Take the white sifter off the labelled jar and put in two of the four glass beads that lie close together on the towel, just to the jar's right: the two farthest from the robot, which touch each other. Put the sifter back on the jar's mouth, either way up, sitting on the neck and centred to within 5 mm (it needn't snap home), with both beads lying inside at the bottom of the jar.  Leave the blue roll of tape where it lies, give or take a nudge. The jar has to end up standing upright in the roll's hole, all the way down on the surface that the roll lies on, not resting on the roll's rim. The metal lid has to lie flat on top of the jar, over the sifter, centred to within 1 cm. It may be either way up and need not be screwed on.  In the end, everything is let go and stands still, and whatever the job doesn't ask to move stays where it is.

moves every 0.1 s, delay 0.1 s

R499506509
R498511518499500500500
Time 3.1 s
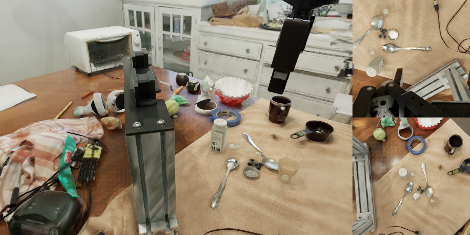C531 R541539337498599511453509412089e660458310

R496522537498499500500
R494531554497499499500
R492539567497498499500
R491543573497498499500
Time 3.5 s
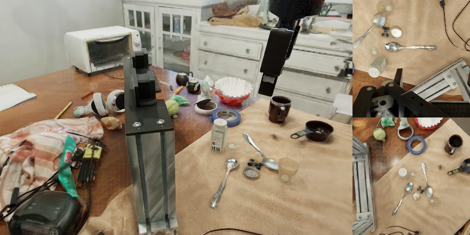C531 R540545346498600509452507412089e657458313

R490545574497497499500
R489545573497497499500
R488544572497497498500
R486542572497497498500
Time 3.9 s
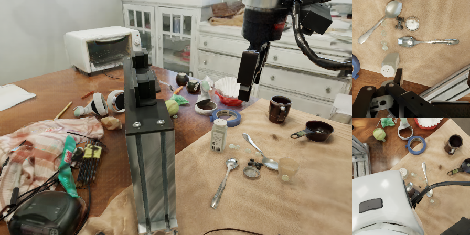C531 R539559367498600505453504412089e646458321

R485545570497497499500
R484548568497497499500
R486550557497497499500
R487550546497498499500
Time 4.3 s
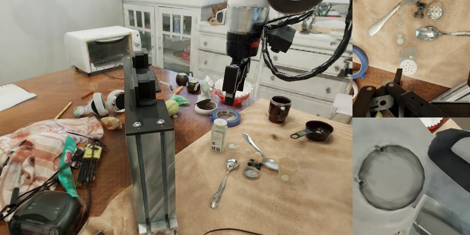C531 R537572387500600502454501411089e635461331

R488541531
R489533519
R491518511
R493507507
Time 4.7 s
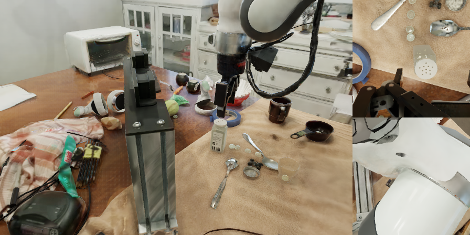C531 R535586395501600499454500411089e626466339

R495499506
R496496506
R497497505
R499499503
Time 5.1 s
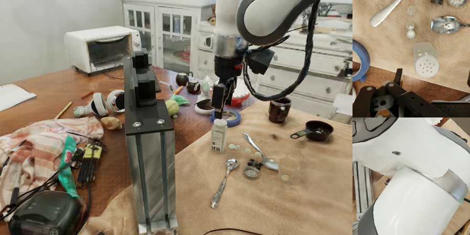C531 R533587396500600500455500411089e624467340

hold
R501502500
R501502499
hold
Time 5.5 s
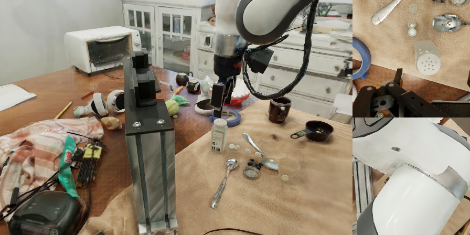C531 R533587397500600500456500410089e624467341

hold
hold
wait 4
R500506501500500500468
R500514502500500500468
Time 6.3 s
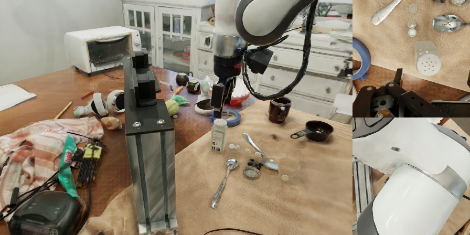C531 R533587397500600500456500410087e624467341

R500519503500500500470
R499523504500500500480
R498522504501500501489
R497520504
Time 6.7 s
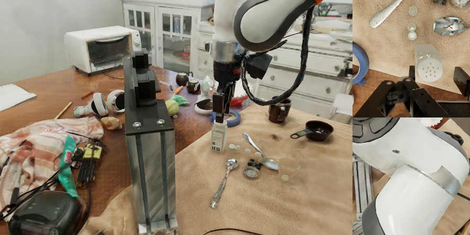C531 R534591397502600499455499411057e622468342

R497513504
R498508503
R498503503
R498501503
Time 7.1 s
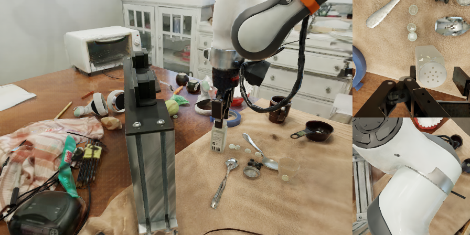C531 R534595397502600498455499411056e620469344

R498501503
R498501503
R499501502
R501502501
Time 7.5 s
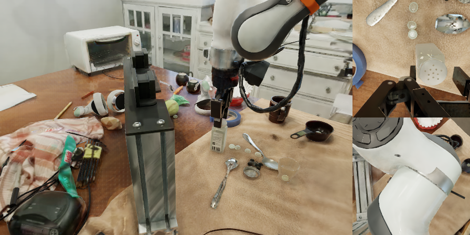C531 R533595397501600499455499411056e620469344

R502502501
R503502500
R502501500
hold
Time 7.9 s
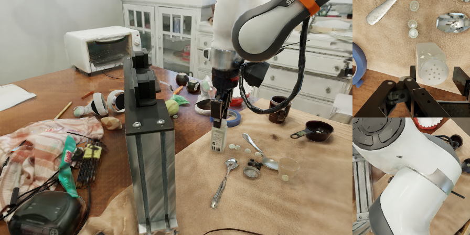C531 R533595398500600500455500411056e620469344

hold
hold
hold
R500499500500500500460
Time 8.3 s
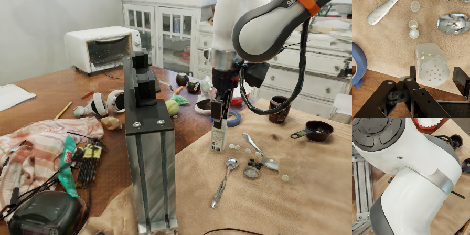C531 R533596398500600500456500410056e620469344

R501500500500500500460
R501502500500500500460
R501504500500500500460
R501507500500500500462
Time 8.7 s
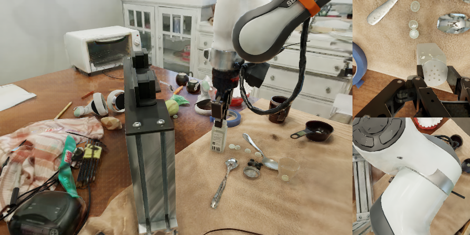C531 R533596398500600500456500410038e620469344

R501509500500500500462
R501509500499500501462
R501509499497500501490
R501508499495500502490
R501508499493500503490
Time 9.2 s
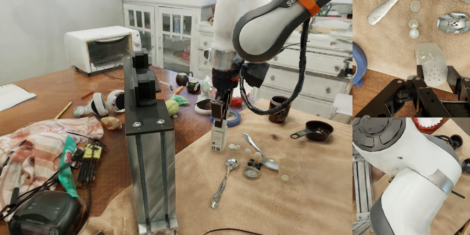C531 R533596398500600500456500410038e620469344

R501508499491500504490
R500507498489500505490
R499507497488500505490
R499507495487500505490
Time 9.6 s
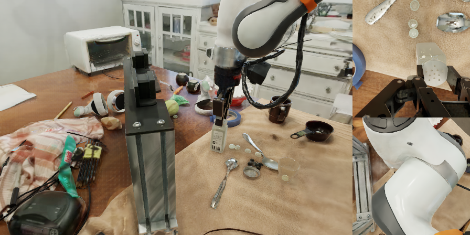C531 R533595399496600494456493411038e621469345

R498506493486500505490
R497506492485499505490
R496505491484499505490
R495505491484499505490
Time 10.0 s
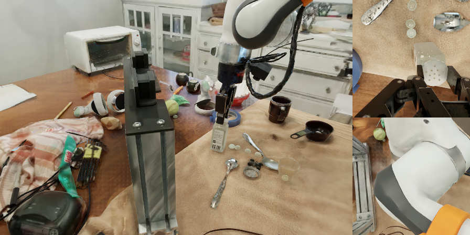C531 R534595400490598485456482412038e623470347

R495505492487499503490
R495506492490499502490
R495506491493499501490
R495506491494499500490
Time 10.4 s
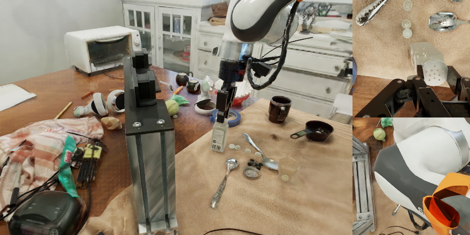C531 R534595400487597478457474414038e623470349

R496506491494499500490
R496506492494499500490
R498506494495499500490
R499506498497499500490
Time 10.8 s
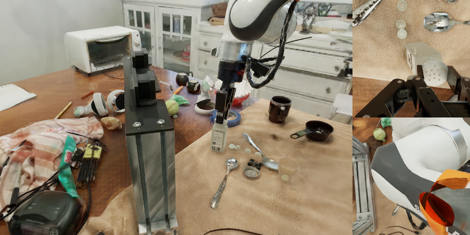C531 R533594398487596475457471414038e623471350

R499506499
R499506499
R499506499
R499506499
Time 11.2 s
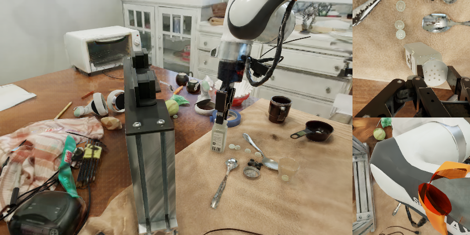C531 R533595398487595473458470414038e622471351

R499506499
R499506499
R499506499
R499506499
R499506499
R499502499
R499498499
R499493499
R499489499
R499483499501500499490
R498478500503500499490
R508472511506496498490
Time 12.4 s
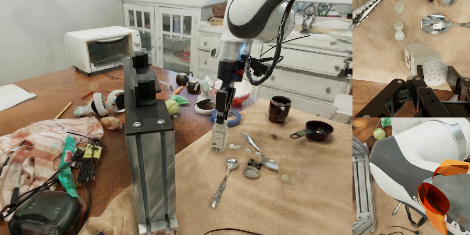C531 R533594397487595472458469415038e623471351

R519468521509492497490
R535478536513485497490
R547490548517480496490
R545518544519476496490
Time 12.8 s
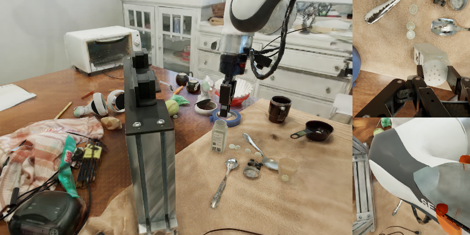C531 R538590403492597478466476409038e624470350

R536542534520474496490
R520557518518476497490
R507563507515479498490
R499552503511486499490
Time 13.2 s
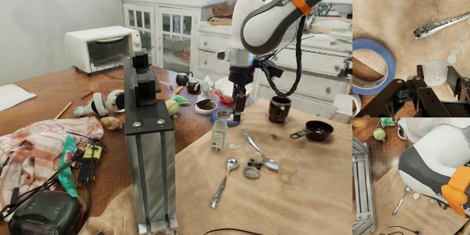C531 R549603413500600492488492401038e623472353

R496540503508492501490
R495524506506496501490
R495514508505498502490
R495503508505498501490
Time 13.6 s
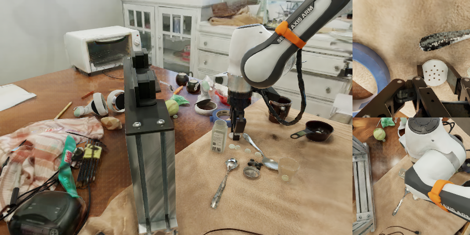C531 R550619412502600495496495400038e618477358

R495500508505498501490
R495500507505498501490
R495500507505498501490
R495500507505499501490
R496499505504499501490
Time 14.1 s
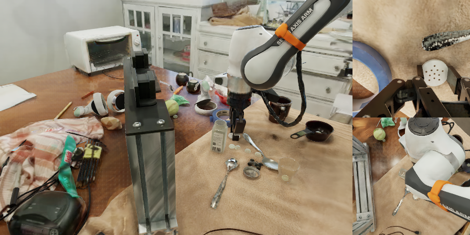C531 R549619413501600497497497400038e618478358

R498499503
hold
hold
hold
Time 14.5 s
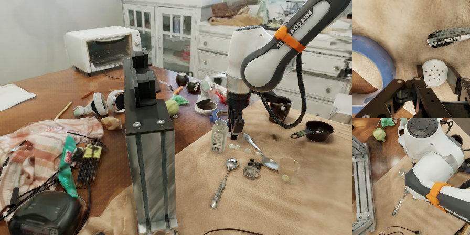C531 R548619414501600500499500400038e617478357

hold
hold
hold
hold
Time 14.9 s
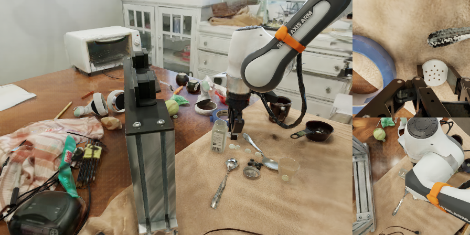C531 R548619414500600500498500400038e617478357

hold
hold
hold
R501499499500500500514
R501498499500500500514
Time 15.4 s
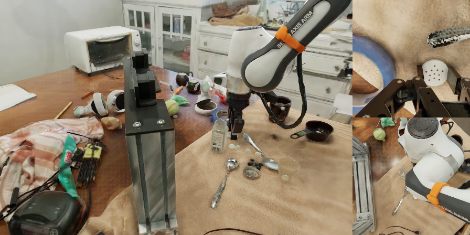C531 R548619414500600500498500400038e617478357

R501498499500500500514
R500497500500500500508
R499485501500504500500
R498475501500507500500
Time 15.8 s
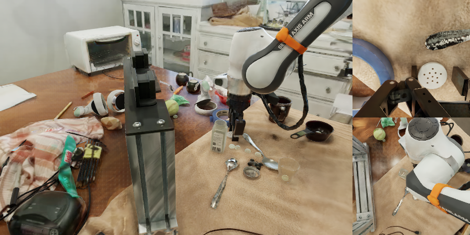C531 R549620414500600500497500400053e617477357

R499469488500513500500
R502467474499517500500
R504475458498519499481
R506482447498519499481
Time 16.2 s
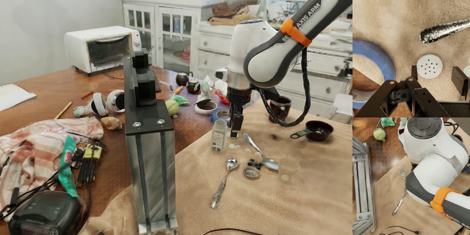C531 R548614412499600502485502401051e619475354

R507495452498516499484
R507504462498512500493
R505510478498508501500
R504513490499505501500
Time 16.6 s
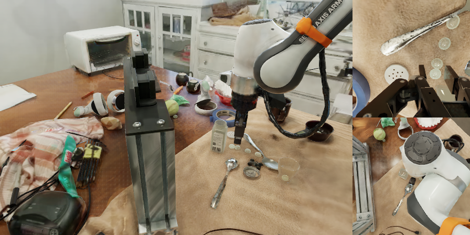C531 R549613399501600501471501404033e621471348

R502512497499503501500
R498512499
R496510500
R495507500
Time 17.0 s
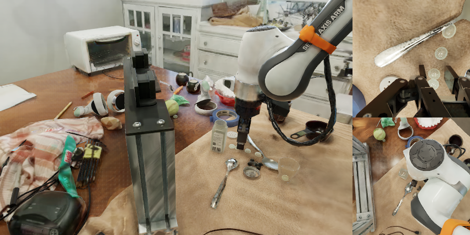C531 R551617398501600501469501405033e620471348

R495504500
R495501500
R494501500
R495500500
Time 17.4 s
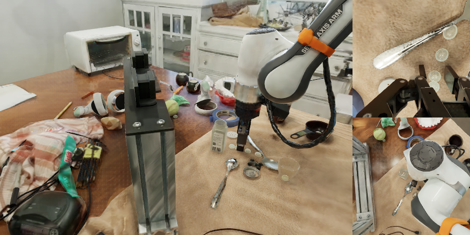C531 R551618398501600501468501405033e620472349

R495500501
R496501502
R498501502
hold
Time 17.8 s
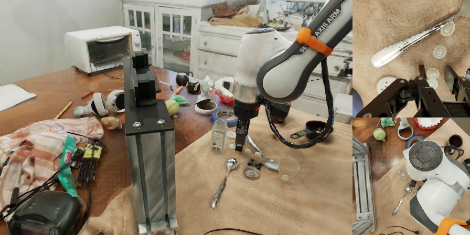C531 R550618397500600500467500406033e619472348

hold
hold
hold
hold
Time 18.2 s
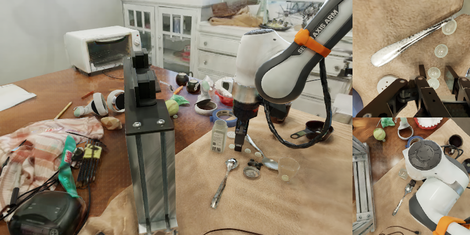C531 R550618398500600500467500406033e619472349

hold
R500502500
R500505500
R499507501
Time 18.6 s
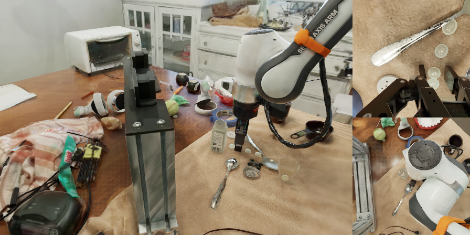C531 R550618398500600500468500405033e619472349

R499508501
R499507501500500500467
R499505501500500500467
R499506501500500500470
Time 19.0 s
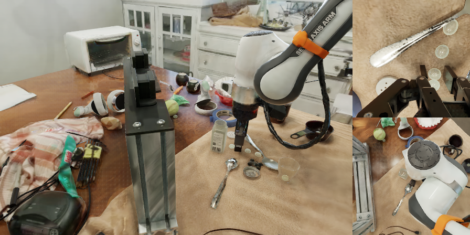C531 R549619398500600500468500405025e618473349

R500507500500500500480
R501507500500500500484
R501507500500500500484
R502496500500500500484
R503485500
R506462499
R509439499
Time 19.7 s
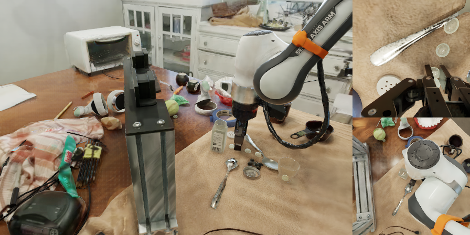C531 R549619398500600500468500405017e619472349

R506418498
R503406496
R485420494
R467440492
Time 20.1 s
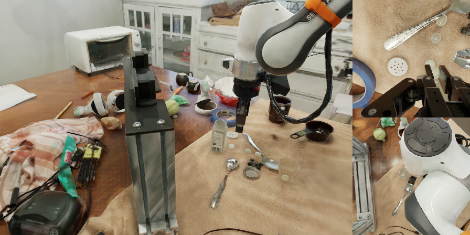C531 R548599399500600500468500405017e626467343

R460471492
R460495494
R472512498499502498490
R482521501499503498490
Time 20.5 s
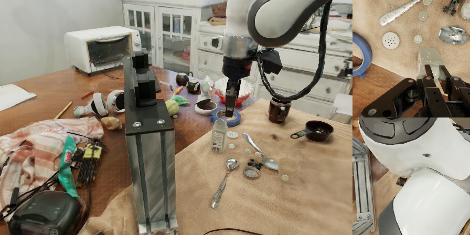C531 R537588397498600500470500405017e627465340

R491517503500503498490
R495509504500503498490
R496501503
R497497503
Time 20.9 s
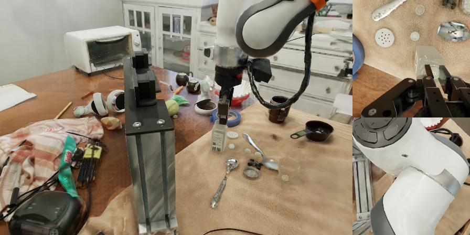C531 R535594397500600498470498405017e622468343

R499496502
R500496501
R501497501
R502498501
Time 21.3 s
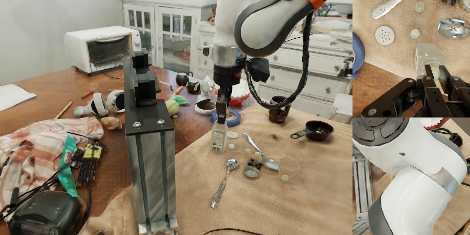C531 R533593397500600499468499405017e622468343

R503499501
R503499501
R502499501
R502499500
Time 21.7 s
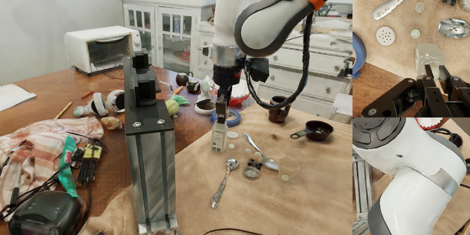C531 R534593397501600500468500405017e622468343

hold
hold
R501499500500500501517
R501498500500500501517
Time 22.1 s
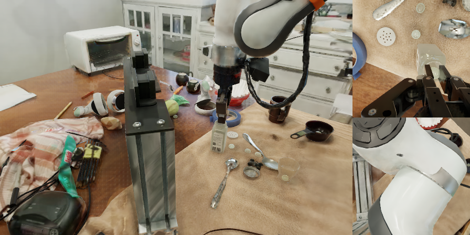C531 R534593397501600499467500405017e622468343

R501498500500500501517
R500498499500500501509
R506491499501496501500
R512484500501493502500
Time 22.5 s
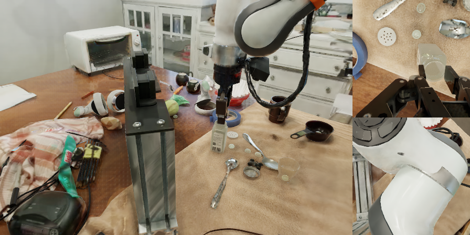C531 R534592397501600500467500405034e623468343

R533488502501487504500
R553495504501483506500
R548524503501479507500
R535548500501477509500
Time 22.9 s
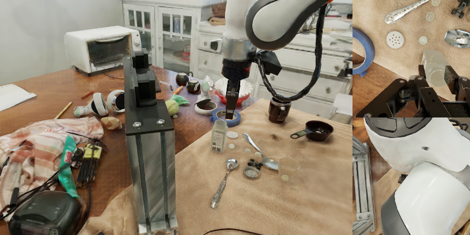C531 R541590400498600500479500402034e627466342

R515563496501481508500
R500568494500485507500
R492558496500491505500
R489548500500495504500
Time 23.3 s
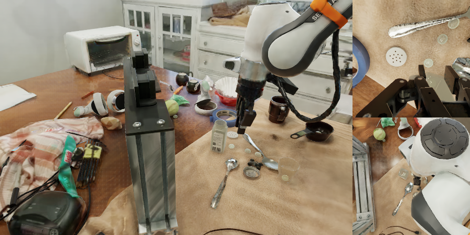C531 R548605399493600500497500400034e627467344

R490536502500497503500
R491528504
R492517505
R492511506
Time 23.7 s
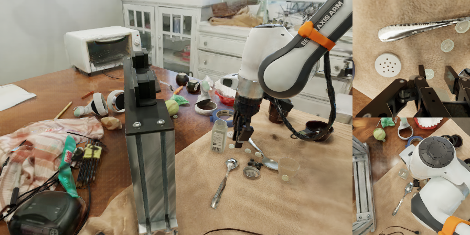C531 R548615398492600500499499400034e622471349

R493506505
R494505505
R494505505
R494505505
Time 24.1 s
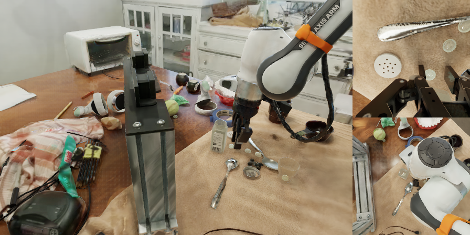C531 R547616398491600500500500400034e621472350

R495505504
R497504503
R498503502
hold
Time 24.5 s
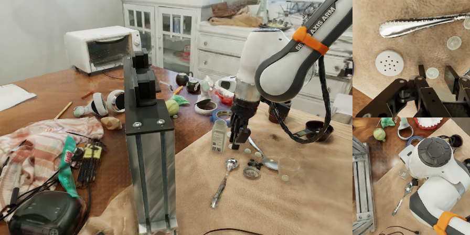C531 R546617399490599500500500400034e620472351

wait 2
R502499500
R502499500
R501499499
R501499499
R501499499
R501499498
R501499499
R500502499
R500504500
R500506500
R499509500
R499508500500500500466
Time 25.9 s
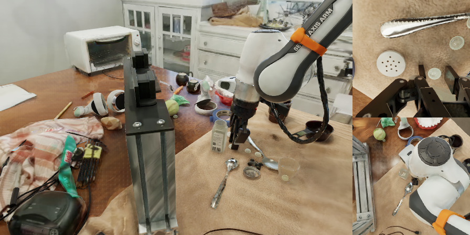C531 R546618400490599500500500400034e620473351

R499507500500500500466
R499506500500500500470
R499506500500500500479
R499506499500500500484
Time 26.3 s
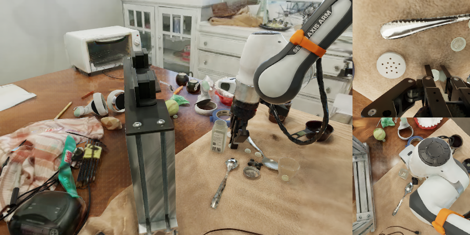C531 R546619400489599500500500400017e619473351

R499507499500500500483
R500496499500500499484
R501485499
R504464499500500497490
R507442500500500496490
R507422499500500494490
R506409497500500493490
